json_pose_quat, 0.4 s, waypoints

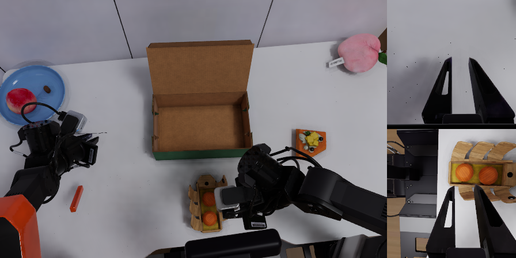R 134 -32 151, -9 58 -81, 99 2 -10, 20. L 370 286 66, 58 -33 -75, -46 -89 3, 18. Camera 74 50 870, 34 -4 -94, -11 -99 0
{"right": {"position": [0.134, -0.032, 0.151], "rotation": [0.253, -0.678, -0.667, -0.179], "gripper": 0.020}, "left": {"position": [0.370, 0.286, 0.066], "rotation": [0.097, 0.910, -0.217, 0.341], "gripper": 0.018}}

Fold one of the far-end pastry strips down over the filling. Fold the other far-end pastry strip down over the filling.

{"right": {"position": [0.137, -0.074, 0.076], "rotation": [0.331, -0.619, -0.644, -0.305], "gripper": 0.003}, "left": {"position": [0.286, 0.216, 0.062], "rotation": [0.181, 0.839, -0.394, 0.327], "gripper": 0.011}}
